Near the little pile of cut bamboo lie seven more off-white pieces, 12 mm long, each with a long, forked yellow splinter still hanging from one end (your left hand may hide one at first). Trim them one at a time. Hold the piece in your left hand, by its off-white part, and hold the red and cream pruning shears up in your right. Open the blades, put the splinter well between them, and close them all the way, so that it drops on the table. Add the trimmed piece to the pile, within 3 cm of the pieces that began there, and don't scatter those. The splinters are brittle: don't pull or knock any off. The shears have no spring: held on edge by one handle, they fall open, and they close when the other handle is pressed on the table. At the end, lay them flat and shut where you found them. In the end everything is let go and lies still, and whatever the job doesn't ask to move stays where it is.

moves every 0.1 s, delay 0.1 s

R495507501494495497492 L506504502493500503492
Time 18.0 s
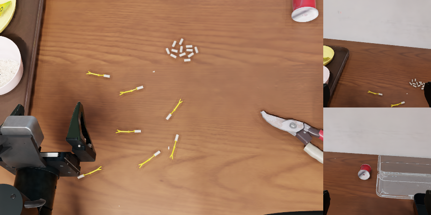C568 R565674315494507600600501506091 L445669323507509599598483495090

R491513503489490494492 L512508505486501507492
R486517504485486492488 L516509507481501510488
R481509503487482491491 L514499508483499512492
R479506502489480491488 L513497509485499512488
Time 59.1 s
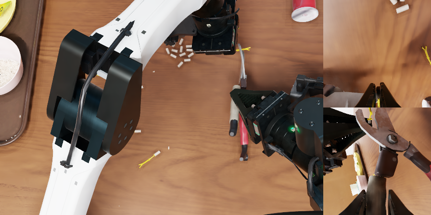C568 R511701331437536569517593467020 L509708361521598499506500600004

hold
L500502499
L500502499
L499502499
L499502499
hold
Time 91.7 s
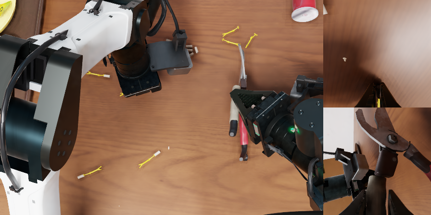C568 R511701331437535570516593468020 L472721345500600497534497406004

L500503501
L500496501
L500489501
L500478502
L501467506
L503459512505500499500
L504453514507500498500
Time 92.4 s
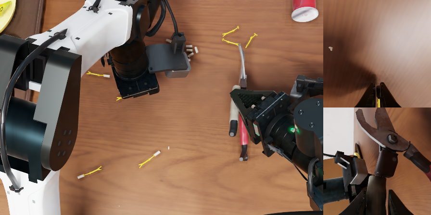C568 R511701331437535570516593468020 L471718342497599490535492407004

L504459514508477499500
L504466515509454500500
L504474513509435501500
L503478511507425502500
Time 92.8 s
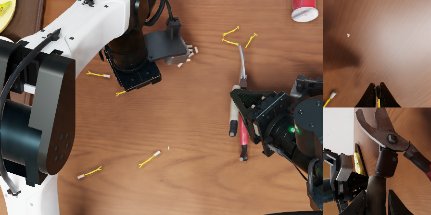C568 R511701331437535570516593468020 L471713344498600491562495421004

L503478510507421502500
L503478510507419502500
L503478510508418502500
L503478510508417502500
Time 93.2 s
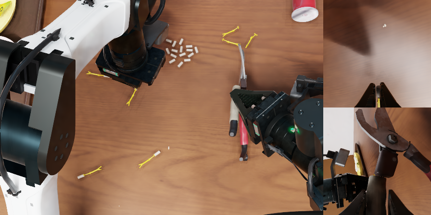C568 R511701331437535570516593468020 L471713346498600492599501486004

L503478509507417502500
L502478508507416502500
L514478516507432500500
L525478523508448499500
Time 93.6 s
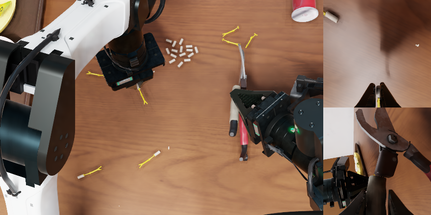C568 R511701331437535570516593468020 L470713348499600493580505560004

L535479529509461497500
L540487526506468497500
L540492521503471497500
L540492522503472496500
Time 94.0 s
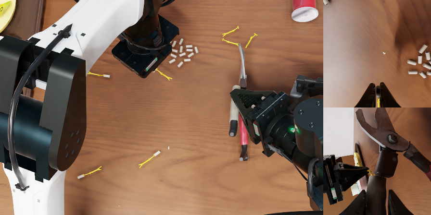C568 R511701331437535570516593468020 L479710356502600500555499584004

L540490523504472496500
L539490522504473496500
L529490515503480497500
L526491511502482497500
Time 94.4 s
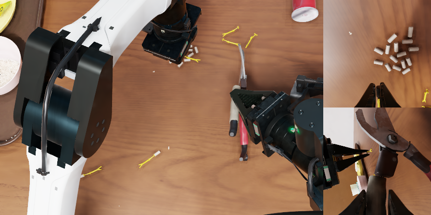C568 R511701331437535570516593468020 L489710362504600503533496594004

L525491510502484497500
L527492510503485496500
L524492507502488497500
L521492505502489497500
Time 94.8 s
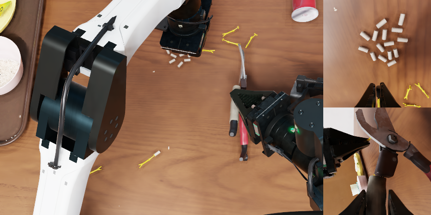C568 R511701331437535570516593468020 L494710364505600504518495598004

L519492504503489497500
L518492503502490497500
L518492502502490497500
L518493503502493497500
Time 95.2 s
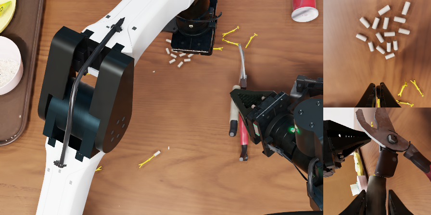C568 R511701331437535570516593468020 L497710365506600504508495600004

L518493502502496498500
L517492503503498498500
L513492502502499498500
L510491502
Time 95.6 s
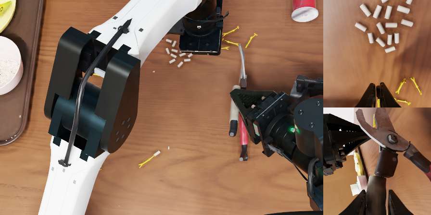C568 R511701331437535570516593468020 L499711364506600505505495600004

L509491503
L509491502
L509491502
L508492501
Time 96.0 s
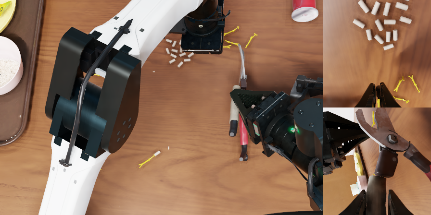C568 R511701331437535570516593468020 L501710365507600506504494600004

L505494500
L502496500
L500498500
L500498500
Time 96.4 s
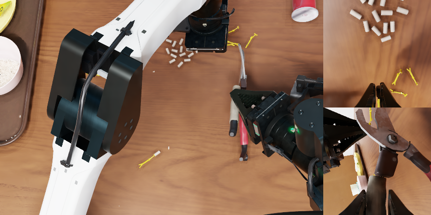C568 R511701331437535570516593468020 L502709365508599506504493600004

L500498500
hold
L500498500
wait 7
L503498499500501499500
L506498497499501497500
L509498495498501494500
L512498494497501493500
L509498494497501494500
L508497494497501494500
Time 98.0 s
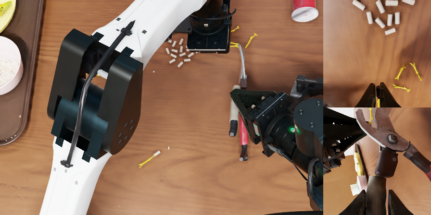C568 R511701331437535570516593468020 L505709364513599504505496600004

L509497494497501494500
L509497494497501494500
L507498495498501496500
L507497495498501495500
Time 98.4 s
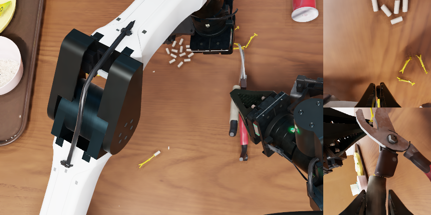C568 R511701331437535570516593468020 L507709362518598501505499600004

L508497495497501495500
L506497495498501496500
L505497498499501497500
L503498499
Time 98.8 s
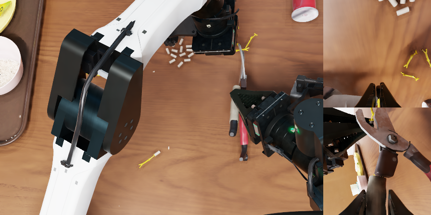C568 R511701331437535570516593468020 L508709361521598498505501600004

L502498500
L502498500
L501498500
L501498501
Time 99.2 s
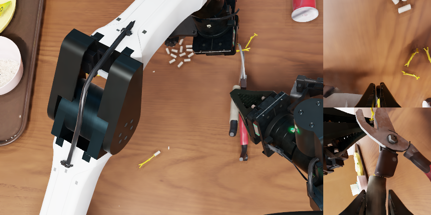C568 R511701331437535570516593468020 L509709361522598498505501600004

L501498501
hold
hold
hold
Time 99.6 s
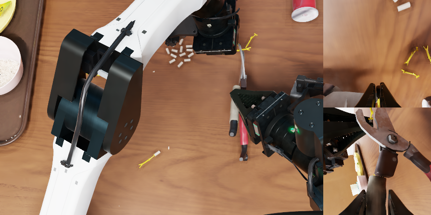C568 R511701331437535570516593468020 L509708361522598498505501600004

hold
R501502500503498495490
R501504500507496491490
R503507501510494486490
R504509501513492483490
R506511502514492481490
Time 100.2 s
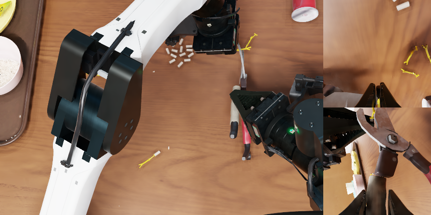C568 R511701331437536569526593475020 L509708361522598498506501600004

R507514502514491479490
R509515503515491478490 L499502499
R511517504515491477490 L499502499
R511522502511492479490 L499502499
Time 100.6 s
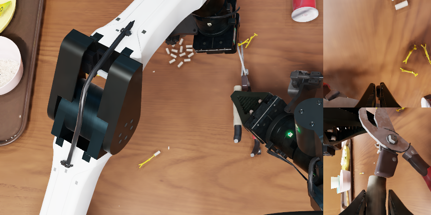C568 R513704332438538569545589492020 L509708361522597499506500600004

R511525501507493482490 L499502499
R509527499504494484490 L499502498
R507525498502495486490 L499502498
R505522497502495488490 L499502498
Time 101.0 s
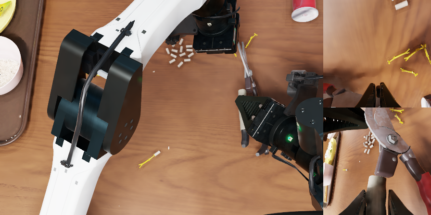C568 R516709332440543568558581500020 L509708361522597499506500600004

R505518498501497491490 L499502498
R505518498500497492490 L499502498
R505518498500497492490 L499502498
R505519497500497492490 L499501498
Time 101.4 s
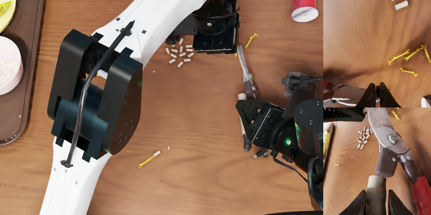C568 R516712331441545567564577504020 L509708361522598498506501600004

R505520497499497492490
R505517498499498493490
R505514499499498495490
R504513499498499496490
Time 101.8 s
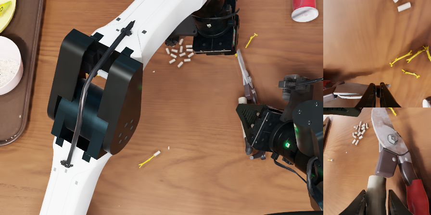C568 R517714330441547566567574507020 L509708361522598498506501600004

R504512499498500497490
R504512499498500497490
R504512499497500497490
R504511499497500498490
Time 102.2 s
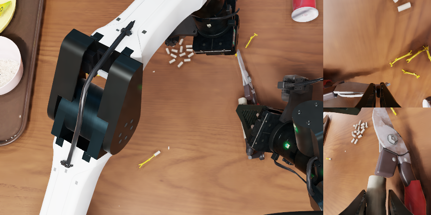C568 R517714330441548565568573508020 L509708361522598498506501600004

R504509499497501499490
R504509499497501499490
R503508497497501499490
R503509497497501498490
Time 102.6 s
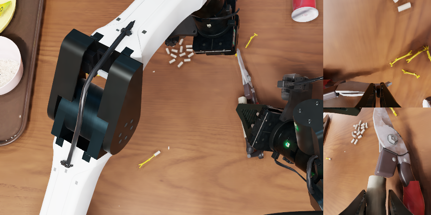C568 R517714331441547565568573509020 L509708361522598498506501600004

R499503496495503503490 L493499501
R495497496493504508490 L486498502
R494490497492506512490 L474497505501501503500
R494484499492507514490 L465495510502501504500
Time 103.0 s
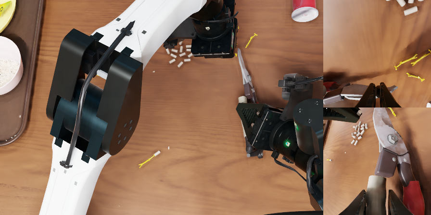C568 R517714331441547566565576505020 L507709359521598496507503600004

R494478501494507515490 L456496515503501506500
R493472502496507515490 L451499517503501507500
R493473502499505512490 L463501513503502506500
R491471502498506515490 L462502513503503506500
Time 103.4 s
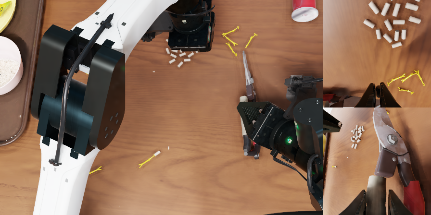C568 R516713331441547566557582493020 L495709364517598497507502600004

R490472501496507518490 L459502513502503507500
R491474501497505516490 L466500512502502506500
R491473501495506517490 L462504514503502507500
R490472501494507519490 L461509516503502507500
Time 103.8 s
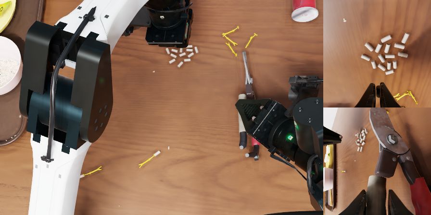C568 R515711331440545566547587483020 L486710366513599498508501600004

R491472501497506516490 L467508512502502506500
R490473500496506517490 L475518508501502507500
R490472501495507519490 L484527505501502508500
R490470501494507521490 L489530503501502509500
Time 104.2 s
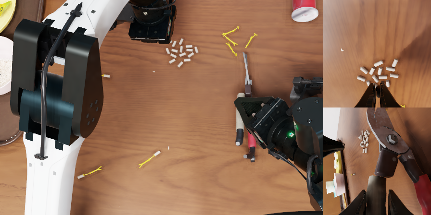C568 R513708330439543567533590472020 L479711370509600500510499600004

R491469501493508522490 L490531502499502510500
R491469500493508521490 L491528501498502508500
R491469500493507521490 L494528501498501506500
R492473500497505516490 L495525501499501505500
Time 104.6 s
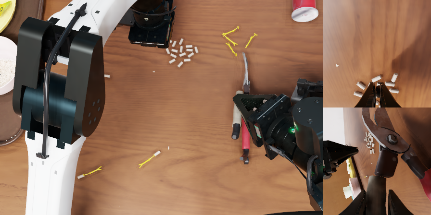C568 R512705331438540568515591460020 L478715370504600502511498599004

R494477500500503511490 L495524499498501505500
R494480499504500505490 L495522498497501504500
R495482499507498501490 L495520499497501504500
R495483499509497499490 L495520499498501504500
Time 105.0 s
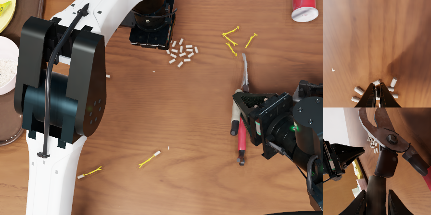C568 R511704331438540568510590457020 L477716370503600502511497599004

R495484499510496497490 L495519499498500503500
R495485499511495497490 L495519499498500503507
R496486499511495496490 L496515498497500503507
R496486499509496498490 L498503501500501502500
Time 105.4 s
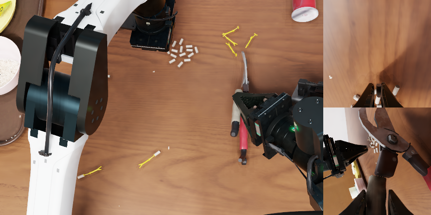C568 R512704331438539568515591461020 L477720370501600500511500599010

R496486499508497499490 L500489505503500500500
R496486499506498500490 L501474506504500499500
R496486499506499501490 L501462506504500499500
R496486500505499501490 L491454501506500499500
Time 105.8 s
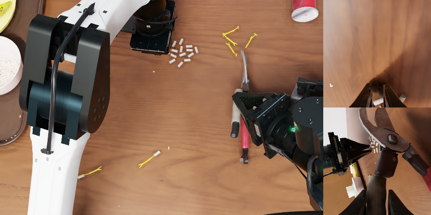C568 R512704331438539568517591463020 L476721369500600498511502599010

R496486499505499502490 L483450500509501498500
R497488500504499502490 L482455497508501498500
R498492500 L473464493506500498510
R499497500 L466474487505499499510
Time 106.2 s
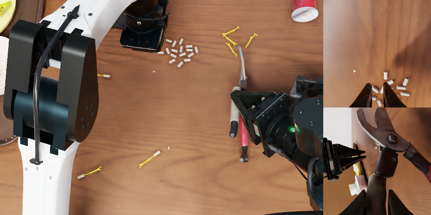C568 R511701331437536569517593467020 L472711366500600501514499599015

R499498499 L468479487504499499505
L469482488505500499505
L471485490506501499505
L472489488505500499500
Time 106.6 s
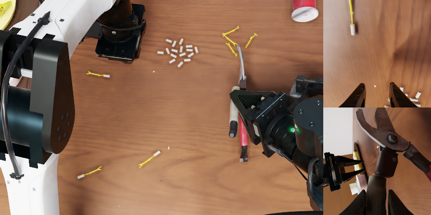C568 R510701331437536569517593467020 L462711360500600501513499599024

L480487494505500499500
L487492498505500499500
L492496502505500499500
L492498501505500499500
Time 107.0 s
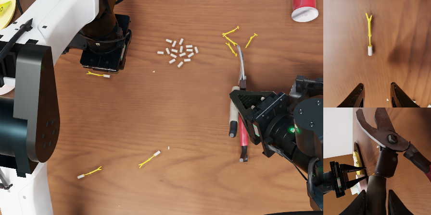C568 R510701331437536569517593467020 L457713357500600501514499599024

L492497502504499499500
L493495502504499499500
L495494504505499499500
L496495504504499499500
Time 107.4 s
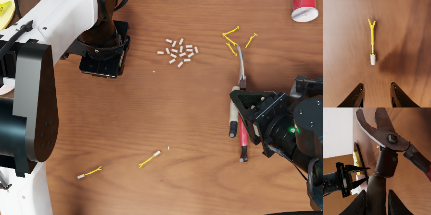C568 R510701331437536569517593467020 L456716357500600502515498599024

L495495504504499499500
L496496504504499499500
L495496503503499499500
L495493503503498499500
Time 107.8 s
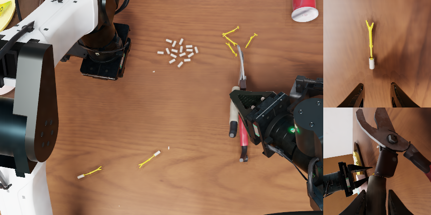C568 R510701331437536569517593467020 L456718357501600503515497599024

L496492504503498499500
L496492503503498499500
L496492504503498499500
L496491503503498499500
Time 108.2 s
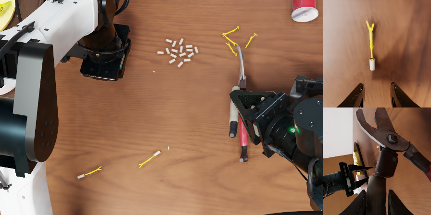C568 R510701331437536569517593467020 L456718357501600503515496599024

L497491504503498499500
L498491503
L500492503
L500495502
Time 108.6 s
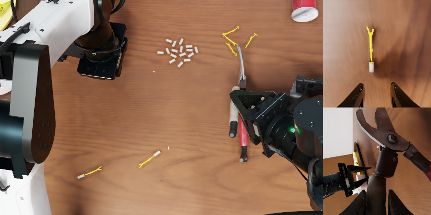C568 R510701331437536569517593467020 L455716358501600506514494599024

L501499501
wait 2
L499505499499500500500
L496509498497499500500
L496509498
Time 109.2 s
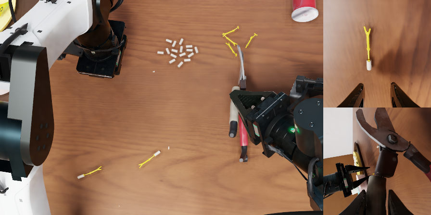C568 R510701331437536569517593467020 L455716358501600507513493599024

L496512497496500500500
L497514496496500500500
L497516496495500501500
L498518494495500501500
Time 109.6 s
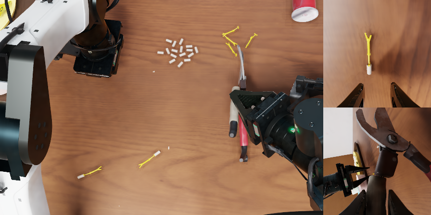C568 R510701331437536569517593467020 L453716358501600506512493599024

L498520494494501501500
L499521493494501500500
L499522492493501500500
L499519493494501500500
